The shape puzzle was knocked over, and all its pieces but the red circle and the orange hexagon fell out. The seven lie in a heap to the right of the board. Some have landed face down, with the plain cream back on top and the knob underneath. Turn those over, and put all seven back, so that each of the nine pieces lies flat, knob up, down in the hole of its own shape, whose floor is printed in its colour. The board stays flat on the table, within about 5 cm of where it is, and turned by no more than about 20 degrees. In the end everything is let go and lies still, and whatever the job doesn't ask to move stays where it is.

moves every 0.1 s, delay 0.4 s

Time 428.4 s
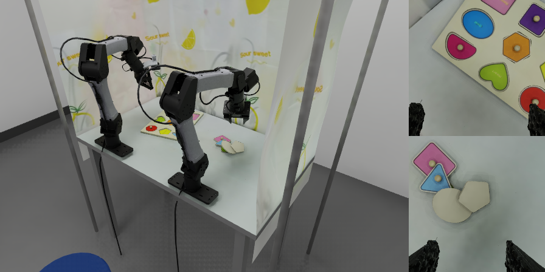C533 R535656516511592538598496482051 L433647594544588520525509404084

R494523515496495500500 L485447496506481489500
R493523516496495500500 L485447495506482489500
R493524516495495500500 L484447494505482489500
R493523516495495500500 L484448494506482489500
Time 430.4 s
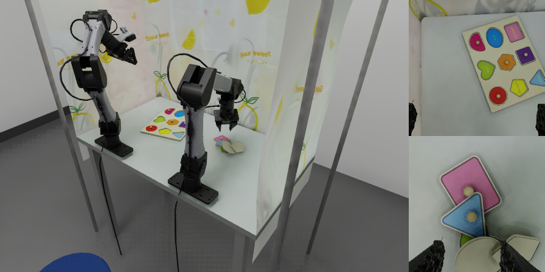C533 R524676534499596529600499509045 L416612580544578544573497432093

R502502505
R502501504
R502500502
hold
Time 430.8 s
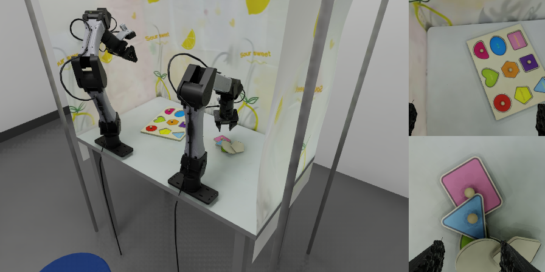C533 R524677534499596528600498509045 L416610582545576548573500432093

hold
hold
hold
hold
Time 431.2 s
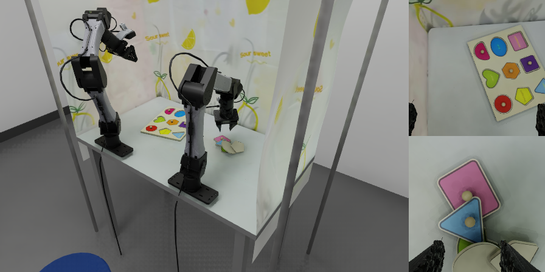C533 R524677536500596527599497510045 L416610583545575548573500432093

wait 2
R498506500
R497512501
R497517502501500500500
R496522501
R495526498
R495527498
R496524498
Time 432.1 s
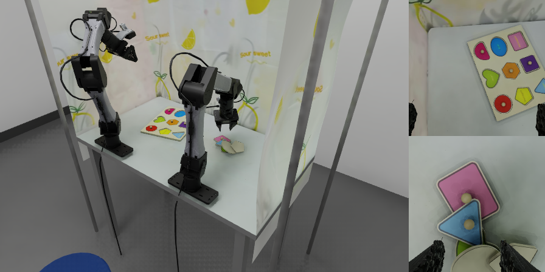C533 R524678537500596528599496511045 L416610583545576548573500432093

R498521497
R499518496
R498517495
R498517495
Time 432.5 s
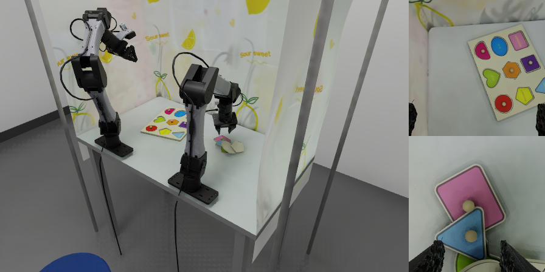C533 R523683538500596528599496512045 L416610583544576548574500432093

R498517494499503501500
R498517494499503501500
R497517493499503501500
R497516493499503501500
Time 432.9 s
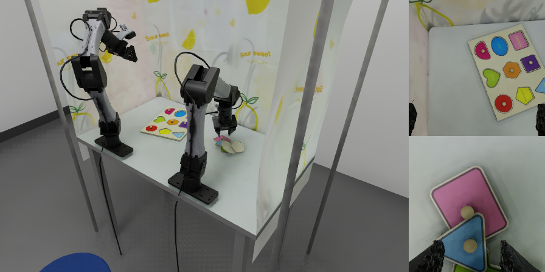C533 R523686538501596529599495513045 L416610583544576548574500432093

R497516493499502502500
R498513493498502502500
R497511493498502502500
R497510492499502502500
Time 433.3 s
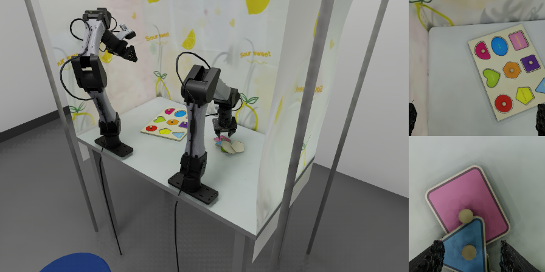C533 R523689538501596530599495512045 L416610583544576548574500432093

R497508493
R497508492499502501500
R497508492498502502500
R497506493499502502500
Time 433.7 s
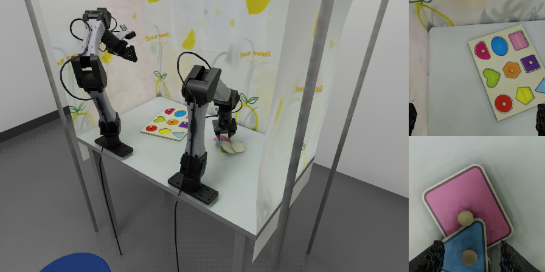C533 R523691538501596529599495512045 L416610583544576548574500432093

R499503497
R499502498
hold
hold
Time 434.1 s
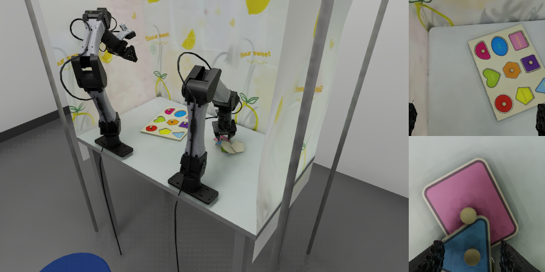C533 R523692537501596528599496512045 L416610583544576548574500432093

hold
hold
R499499500500500500460
R499499500500500500460
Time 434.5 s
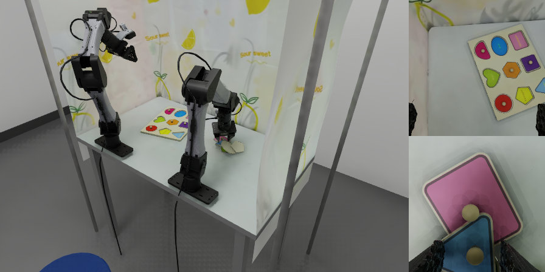C533 R523693537500596528599496511045 L416610583544576548574500432093

R499499500500500500477
R500499500500500500491
R500499499500500500491
R500499499500500500491
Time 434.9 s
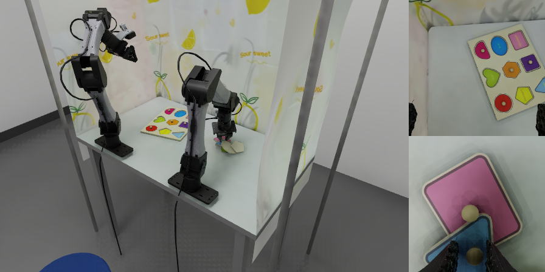C533 R523693537500596528599496511017 L416610583544576548574500432093

R505498504
R510498509
R514492514
R518487518
R509478514500501500491
R497472508500502500491
R481477503499505501491
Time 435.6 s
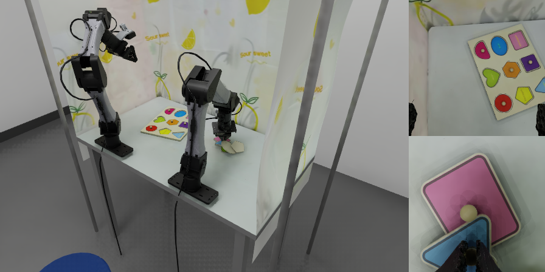C533 R523693538500596528599496510010 L416610583544576548574500432093

R472478504500508501491
R467479508502510499491
R469484506502512498491
R471490503501514498491
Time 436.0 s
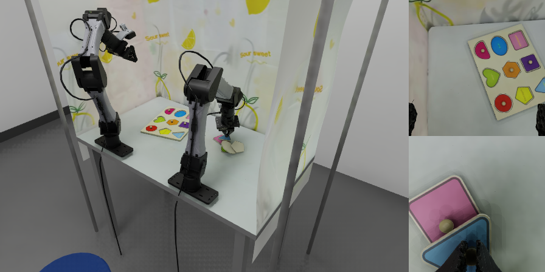C533 R526689542501595530600496507010 L416610583544576548574500432093

R472494501501515498491
R473494504502515497491
R474492506503515496491
R475491510505516496491
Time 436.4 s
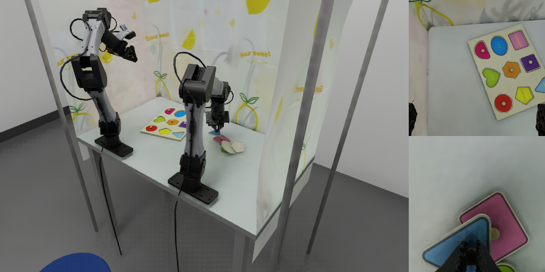C533 R514684545501595532600499502010 L416610583544576548574500432093

R476491511506516496491
R476492510506516496491
R476492511506516496491
R476493511506516496491
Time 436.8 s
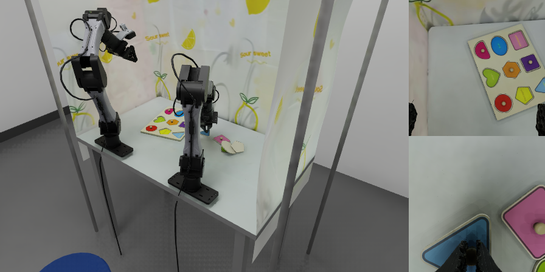C533 R502684545503595530600500492010 L416610583544576548574500432093

R476494512506516495491
R477495514506516495491
R477496516506516495491
R479496518506516496491
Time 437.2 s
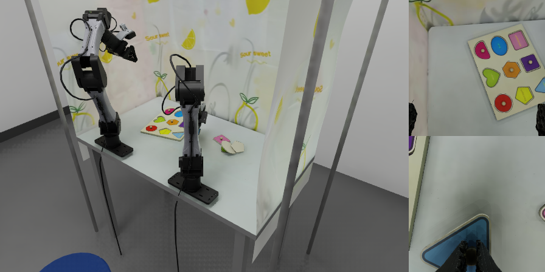C533 R491684546507595532598500481010 L416610583544576548574500432093

R480494518507515496491
R482494517506514496491
R482495516506513495491
R485499515505511495491
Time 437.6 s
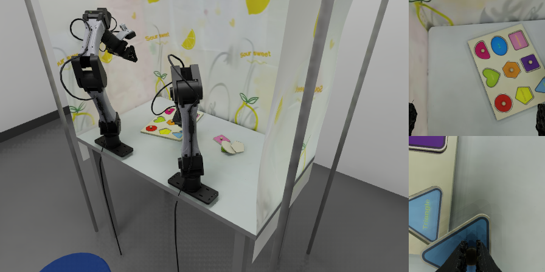C533 R480685547511594532596499470010 L416610583544576548574500432093

R489503512503510495491
R496501510503508495491
R500503510503506495491
R502503510503504495491
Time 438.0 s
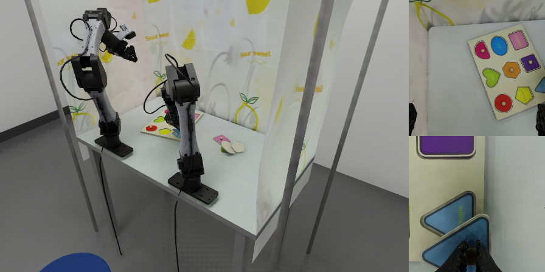C533 R472685550514593535592501461010 L416610583544576548574500432093

R502504511503502495491
R502505511503501495491
R502504511503501495491
R503505510503501495491
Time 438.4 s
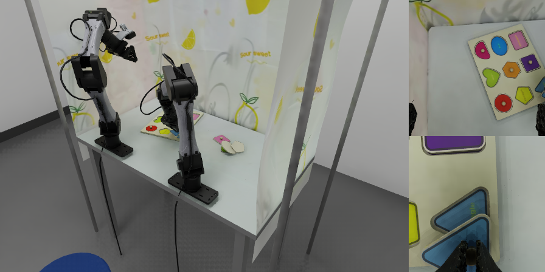C533 R469688550516593534589501455010 L416610583544576548574500432093

R504507509503501495491
R504508508503501495491
R505507507502501495491
R506506504502501494491
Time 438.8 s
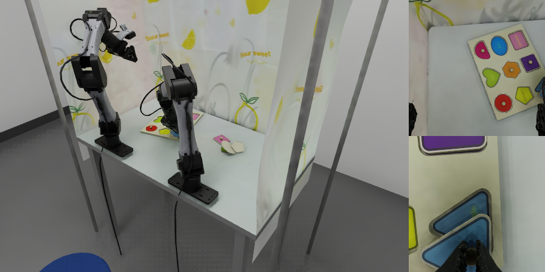C533 R469690551516593533589501455010 L416610583544576548574500432093

R506505503501501494491
R506504502501501494491
R506504502501501494491
R506504502501501494491
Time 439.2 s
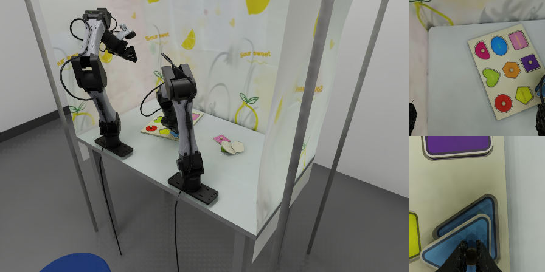C533 R468691553516592535589502455010 L416610583544576548574500432093

R505503502501500495491
R503502501500500497491
hold
hold
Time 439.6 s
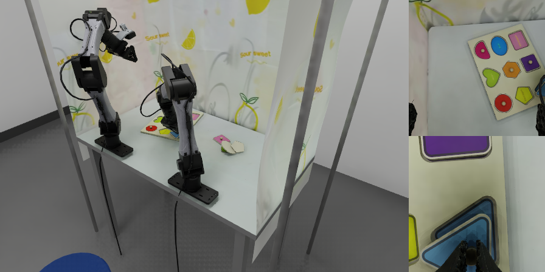C533 R469691553518592535589501454010 L416610583544576548574500432093

hold
hold
R501502502500497501491
R502503504500495502491
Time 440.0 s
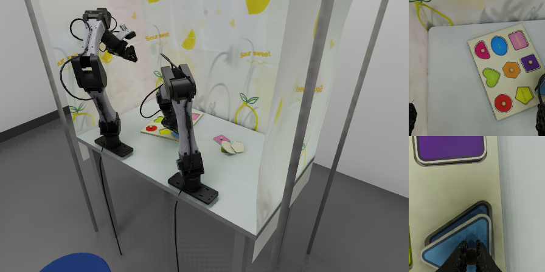C533 R470692554521591536589498454010 L416610583544576548574500432093

R503503506500493503491
R502503506500492504491
R504503505500494504491
R505503504499496504491
R505502502499498504491
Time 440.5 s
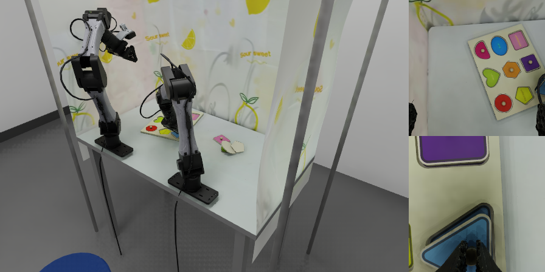C533 R470692554520591537590498456010 L416610583544576548574500432093

R505501502499498503491
R502500502499498503491
R500500501500498504491
R500500501500499504491
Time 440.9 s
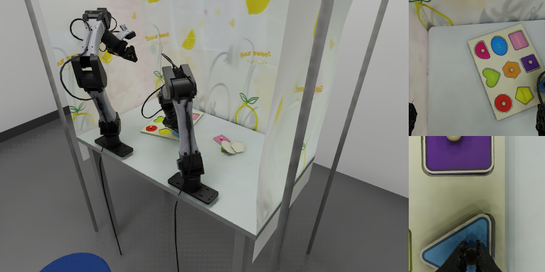C533 R471692556518591538592499460010 L416610583544576548574500432093

R500500501500499504491
R500499501500499504491
R499499501500499503491
hold
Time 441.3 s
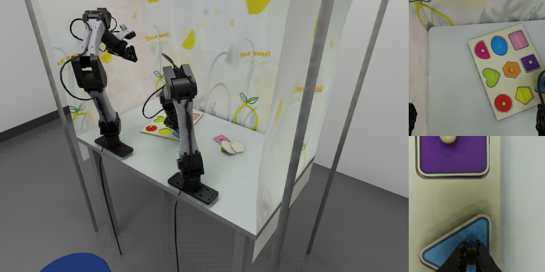C533 R472692556518591538592498460010 L416610583544576548574500432093

R499498501
R499498501
R499498501
R499498501
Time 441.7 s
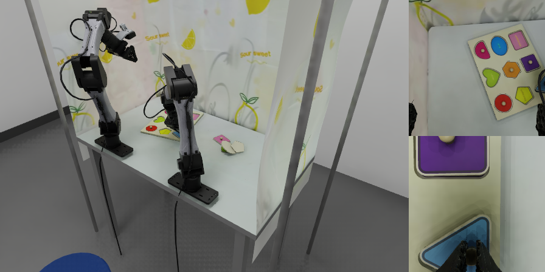C533 R472693556516591538592500461010 L416610583544576548574500432093

R499498501
R500498501
R500498501501500500514
R499498501501500500511
R500498501501500500509
R500498500
R501498500
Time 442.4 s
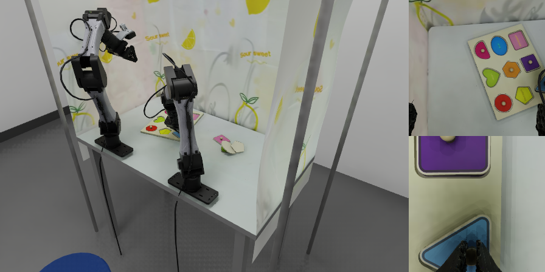C533 R472693556515591537592501461010 L416610583544576548574500432093

R501498499
R501497499500500500513
R501496499500500500513
R501487499500500500508
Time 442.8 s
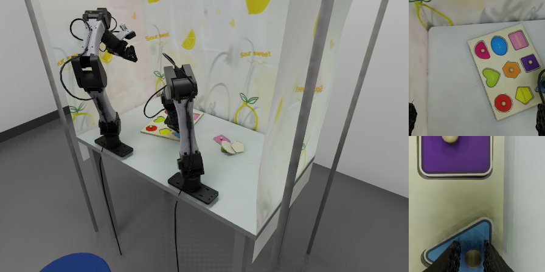C533 R472693557514591538592502461021 L416610583544576548574500432093

R501478499
R506467497500496499500
R511458496500491499500
R520465495500488499500
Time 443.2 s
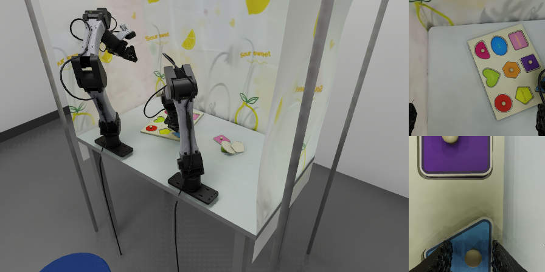C533 R472693557514591538592502461033 L416610583544576548574500432093

R526476494500486499500
R529491490499485498500
R528502484497483498500
R526504486498482499505
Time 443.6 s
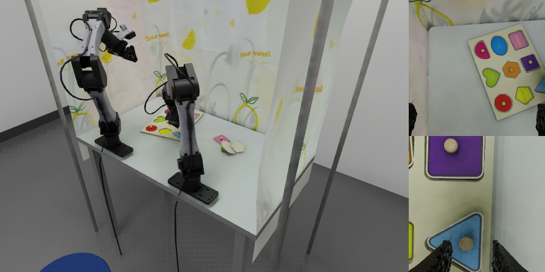C533 R474685555513591540594502465033 L416610583544576548574500432093

R524499492501482500505
R524496496503481500505
R523496496504481500500
R523497496504480500500
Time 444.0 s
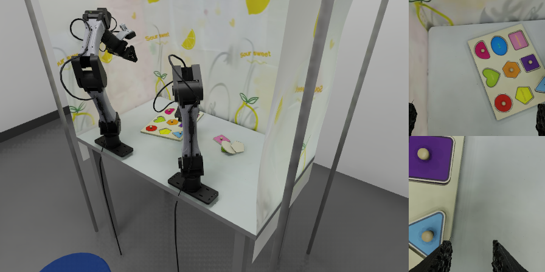C533 R485681552510591541597500475035 L416610583544576548574500432093

R523497496503480500500
R523496496503480500500
R523496496504480500500
R522497494503480500500
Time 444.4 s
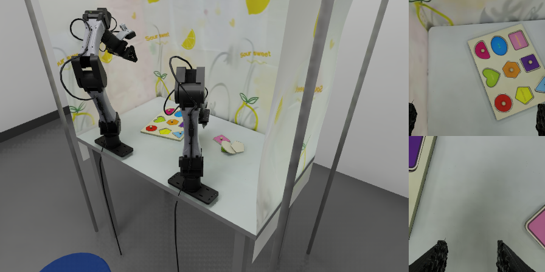C533 R496681548506591542599499488040 L416610583544576548574500432093

R521498493503480501500
R510498496502484501500
R507499495501484502500
R506499495500485502500
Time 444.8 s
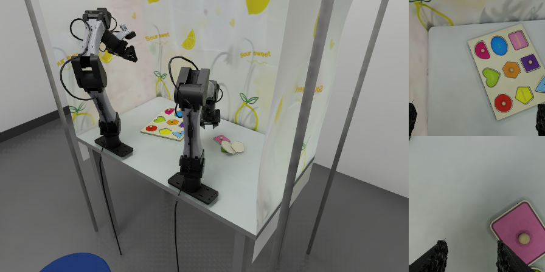C533 R507680546501590544600498501040 L416610583544576548574500432093

R508499495500486503500
R507499497500490503500
R504499501500490503500
R502499502500491503500
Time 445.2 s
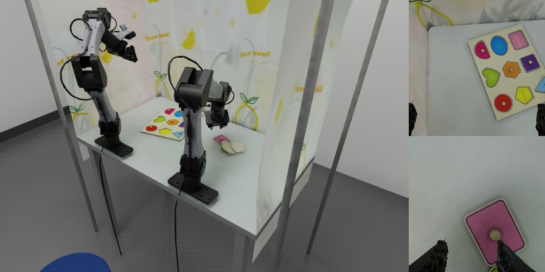C533 R514680543497589546599496514040 L416610583544576548574500432093

R503499502500492504500
R504500501499493504500
R504500502499493504500
R504500502499493504500
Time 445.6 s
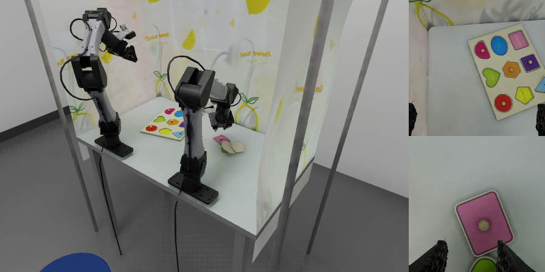C533 R518680541494588546597495522040 L416610583544576548574500432093

R502500502499494504500
R499500502499496504500
R496501503499497505500
R495501503499497505500
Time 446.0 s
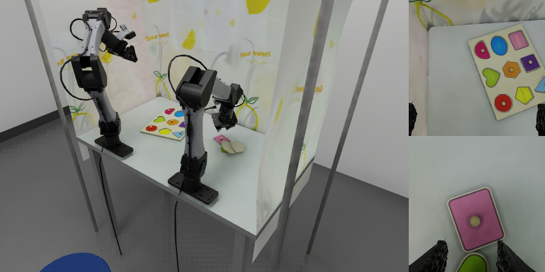C533 R521679540492588546596495526040 L416610583544576548574500432093

R496501504499498505500
R496501504499498505500
R497500503499499504500
R497500501
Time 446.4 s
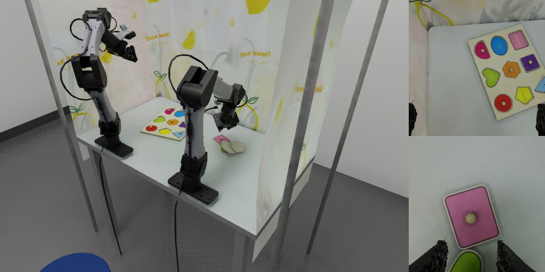C533 R522679540491588546595494529040 L416610583544576548574500432093

hold
hold
hold
hold
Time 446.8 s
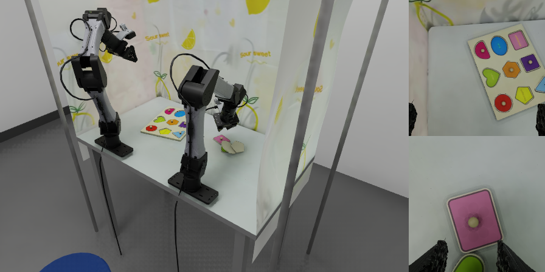C533 R522680541488588545595497531040 L416610583544576548574500432093

hold
R500505503501498500500
R499511506502497501500
R499515509503496502500
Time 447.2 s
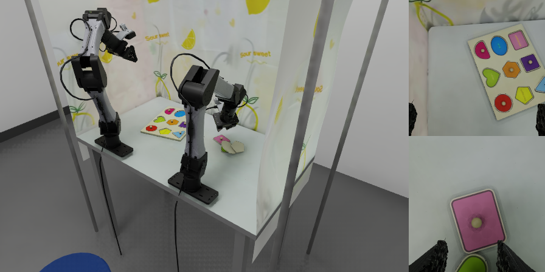C533 R521680541486588545595499531040 L416610583544576548574500432093

R499516512505495501500
R499516514507494501500
R498516514507494500500
R498516510506495500500
R498516505504497500500
R498515502503498500500
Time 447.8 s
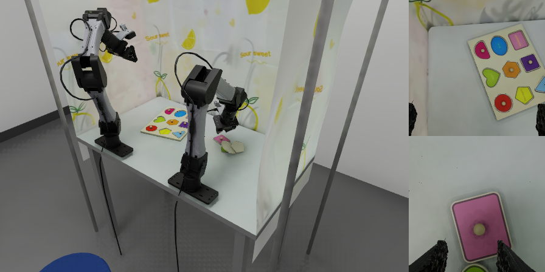C533 R520684542482588544594502534040 L416610583544576548574500432093

R498515499
R498515498
R497515498
R497515498
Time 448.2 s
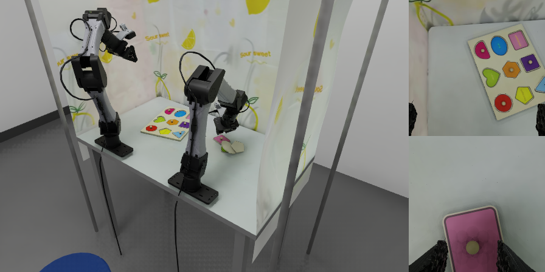C533 R520687546480586547593501538040 L416610583544576548574500432093

R497515498
R497515497
R497514497
R497512497
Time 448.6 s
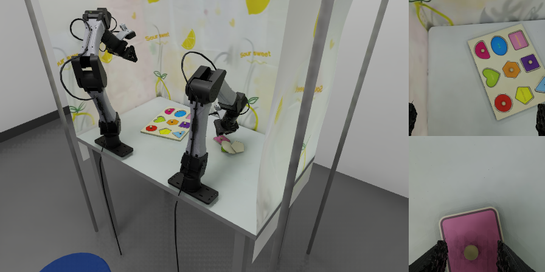C533 R521690546479585548592501538040 L416610583544576548574500432093

R497509497
R497508497
R496508496
R496508496
